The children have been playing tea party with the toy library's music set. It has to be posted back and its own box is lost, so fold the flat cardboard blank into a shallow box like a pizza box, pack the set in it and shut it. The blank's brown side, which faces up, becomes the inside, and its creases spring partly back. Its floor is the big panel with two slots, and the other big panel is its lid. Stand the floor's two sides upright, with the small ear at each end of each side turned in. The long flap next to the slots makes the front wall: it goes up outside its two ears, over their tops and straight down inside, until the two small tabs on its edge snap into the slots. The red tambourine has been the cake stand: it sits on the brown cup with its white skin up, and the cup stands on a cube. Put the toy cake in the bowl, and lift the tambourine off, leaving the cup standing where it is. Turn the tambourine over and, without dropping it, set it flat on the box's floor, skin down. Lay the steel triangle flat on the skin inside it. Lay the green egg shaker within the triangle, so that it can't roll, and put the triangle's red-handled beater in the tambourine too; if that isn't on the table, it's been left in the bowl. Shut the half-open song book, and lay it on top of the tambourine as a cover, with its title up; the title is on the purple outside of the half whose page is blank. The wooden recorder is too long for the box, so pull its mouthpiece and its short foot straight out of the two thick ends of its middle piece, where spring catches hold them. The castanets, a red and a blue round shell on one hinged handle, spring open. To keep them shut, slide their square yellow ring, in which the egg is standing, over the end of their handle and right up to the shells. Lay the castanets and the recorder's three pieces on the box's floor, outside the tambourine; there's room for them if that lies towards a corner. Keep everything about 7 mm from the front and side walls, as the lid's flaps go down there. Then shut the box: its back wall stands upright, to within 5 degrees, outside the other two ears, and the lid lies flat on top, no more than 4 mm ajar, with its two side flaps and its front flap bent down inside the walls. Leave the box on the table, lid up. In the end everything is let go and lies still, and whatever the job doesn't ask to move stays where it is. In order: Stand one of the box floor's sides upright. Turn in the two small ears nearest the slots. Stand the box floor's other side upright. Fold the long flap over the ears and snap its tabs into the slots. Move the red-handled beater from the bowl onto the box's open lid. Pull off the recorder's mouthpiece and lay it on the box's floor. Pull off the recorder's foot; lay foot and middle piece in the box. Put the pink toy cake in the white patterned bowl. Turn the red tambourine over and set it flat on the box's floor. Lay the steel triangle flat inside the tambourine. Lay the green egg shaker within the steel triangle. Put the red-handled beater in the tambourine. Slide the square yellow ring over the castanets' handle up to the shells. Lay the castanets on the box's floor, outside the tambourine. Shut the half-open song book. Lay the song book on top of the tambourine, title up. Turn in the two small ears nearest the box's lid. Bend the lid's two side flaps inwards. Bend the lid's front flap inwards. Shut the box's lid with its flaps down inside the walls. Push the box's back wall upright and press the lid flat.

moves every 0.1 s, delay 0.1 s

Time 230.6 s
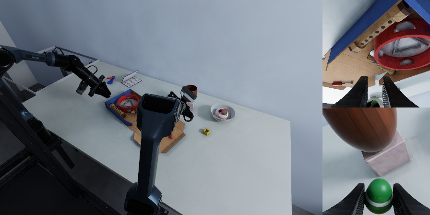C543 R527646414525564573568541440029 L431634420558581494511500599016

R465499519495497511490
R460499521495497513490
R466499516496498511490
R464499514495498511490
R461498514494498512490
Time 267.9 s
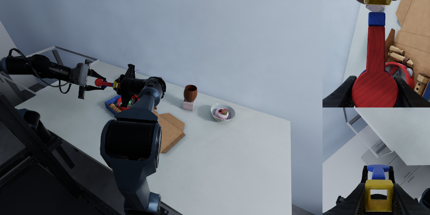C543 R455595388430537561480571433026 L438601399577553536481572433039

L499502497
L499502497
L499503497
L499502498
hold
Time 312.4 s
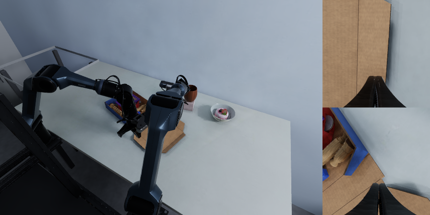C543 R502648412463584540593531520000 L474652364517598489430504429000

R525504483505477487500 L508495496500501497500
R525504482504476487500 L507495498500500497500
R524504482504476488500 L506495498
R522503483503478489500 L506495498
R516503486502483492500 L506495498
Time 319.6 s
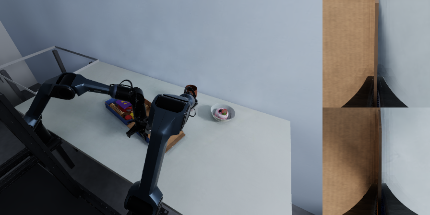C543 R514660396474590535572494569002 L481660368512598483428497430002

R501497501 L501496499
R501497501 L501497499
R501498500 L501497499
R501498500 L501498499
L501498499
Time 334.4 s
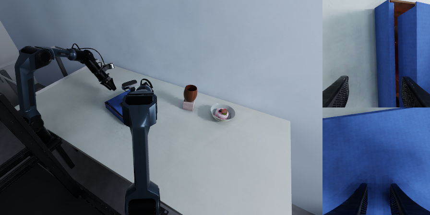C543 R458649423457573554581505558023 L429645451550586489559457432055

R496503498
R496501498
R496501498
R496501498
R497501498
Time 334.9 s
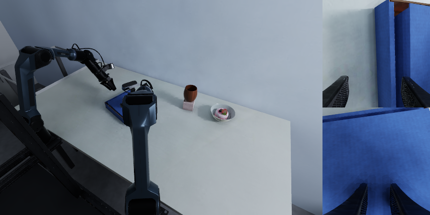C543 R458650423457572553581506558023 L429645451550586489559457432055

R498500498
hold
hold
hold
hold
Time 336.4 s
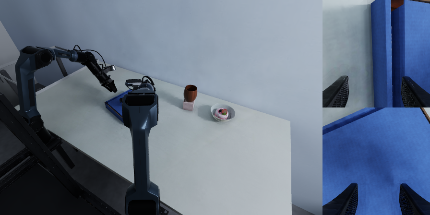C543 R461645418457576549589527536043 L430647448549587488560457432055

R513496490485519509500 L509498495
R513496490485519509500 L510498495
R514496490485519509500 L510497495
R515496490486519508500 L510497495
R515496489486520507500 L510497495
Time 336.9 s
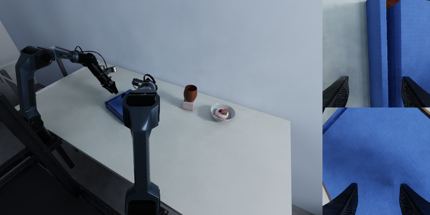C543 R464645414459580543590544505043 L432649447548587488560458431055

R515496489486520507500 L510498495
R515496489486520507500 L510498495500500498500
R516497490486521507500 L510498495
R516497490486521506500 L511497495
R516497489486521506500 L511498494
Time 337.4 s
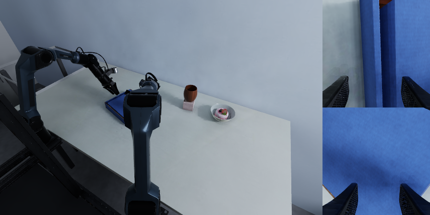C543 R468644410462584538582550471043 L434649445548587488559458431055

R516497489487521505500 L511499494
R516496489487522505500 L510499494
R515501491488520504500 L510499494
R514505492490518504500 L510500494
R510514495493512502500 L511501494
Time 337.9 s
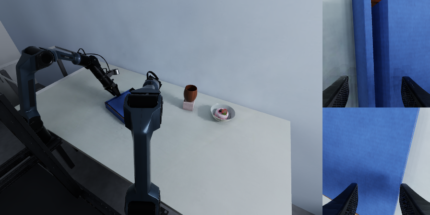C543 R471645406465588533566548442043 L436651443548587488559458431055

R507521498496507501500 L511501495
R503520504499504500500 L510500495
R500517507 L510499495
R496509510 L510498494
R493502512 L510497494500501498500
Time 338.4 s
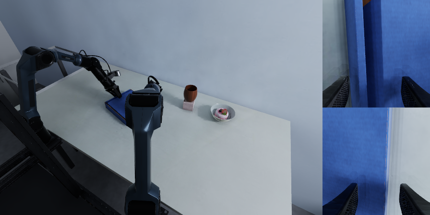C543 R472652406466589531562546436043 L438652441548587488559458431055

R490496514503500500500 L509497493499501498500
R489492515504500500500 L509496492
R490492514504501500500 L509497490498501498500
R491492514503501501500 L509497490498502498500
R492492513503501501500 L510496489497502498500
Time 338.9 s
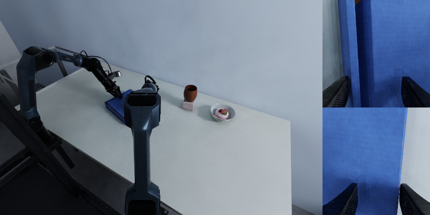C543 R468652409465588532561547436043 L439652440548587488559458431056

R491491513504500500500 L510496488497502498500
R489490514505500500500 L511496487497502498500
R488490514505500500500 L512496486497503498500
R489489514505500501500 L512496485496503498500
R489489513505500501500 L512496485496503498500
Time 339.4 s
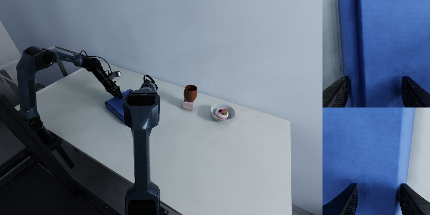C543 R467651410465588532561547437043 L439652440548587488559458431056

R489489513505500501500 L513496484496503498500
R489489513505500501500 L513496484496503498500
R489489513505500501500 L513496484496503498500
R489489512505500501500 L513496484496504498500
R489489512505500501500 L513496484496504498500
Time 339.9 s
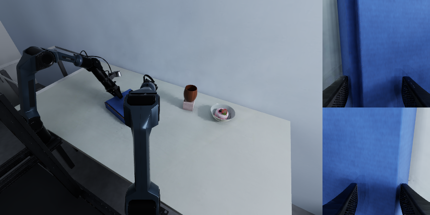C543 R467651410465588532561547436043 L439652440548587489559458431056

R489489512505500501500 L513496484496504498500
R489489512505500501500 L513496484496504498500
R489489512505500501500 L512496484496504498500
R489489512505500501500 L513496484496504498500
R489489512505500501500 L512497484498503499500
R489489512506500501500 L512498485499503500500
R489489512506500501500 L512501485501502503500
R489489512506500500500 L511503484503502506500
R489489512505500500500 L510505484505502508500
R489489512505500501500 L510507483505502509500
R490489512506500501500 L509507484504502508500
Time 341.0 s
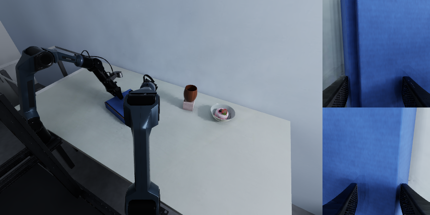C543 R467651411465588532561547436044 L439653440541591497563469429056

R490489512506500501500 L509507484502501507500
R490489512506500501500 L508506483500502504500
R490489512506500501500 L508506483499502502500
R491490511505500501500 L507506484498503501500
R492490510505500500500 L507506485497503501500
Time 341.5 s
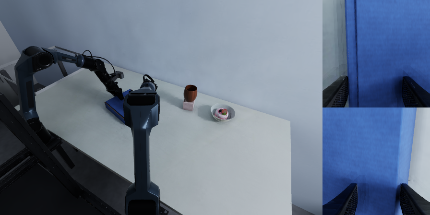C543 R467651411465588532561547436044 L439653440536593502566476429056

R496492508504500500500 L505504489498503501500
R500494505503500500500 L504502493499502500500
R505495502502500499500 L501498498
R509497498501500499500 L499496502501501500500
R514491494500500499500 L495488506
R517485490 L491480512
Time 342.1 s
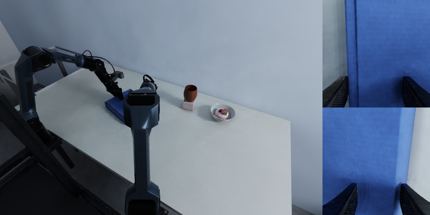C543 R467651410465589531562546437044 L439653440536593502566476429056

R520473488 L488468514
R520464486500501499500 L486459517
R517466487 L489462513
R514472490 L491468510
R511483495 L496480505
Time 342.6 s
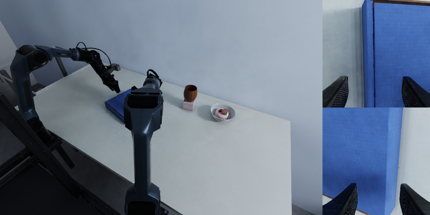C543 R472641405465588531561547436044 L434642445536593502566476428056

R508490499 L498488502
R507493501 L500492502
R507494501 L500493502
R507494501 L501493502
R506494501 L501493503
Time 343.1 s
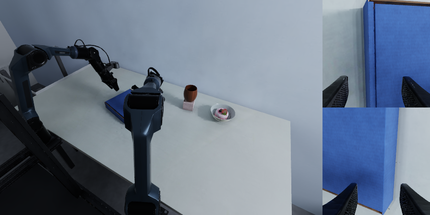C543 R473639404465588531561546436044 L434640446536593501565476428056

R505494501 L501494502
R503496501 L500496501
R502498501
hold
hold
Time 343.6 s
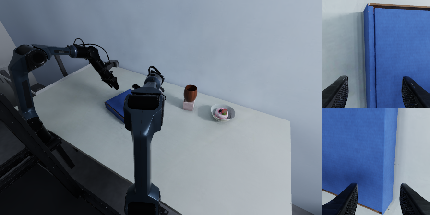C543 R474638405466589532561546436044 L434639446536593502565476428056

hold
hold
hold
hold
hold
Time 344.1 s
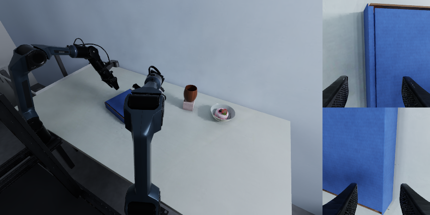C543 R474638405466589532561546436044 L434639446536593502565476428056

hold
hold
hold
hold
hold
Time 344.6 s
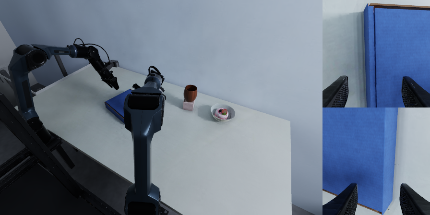C543 R474638405466589532561546436044 L434639446536593502565476428056

hold
hold
hold
hold
hold
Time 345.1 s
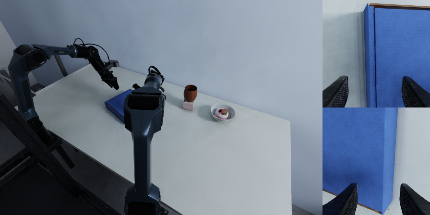C543 R474638405466589532561546436044 L434639446536593502565476428056

done
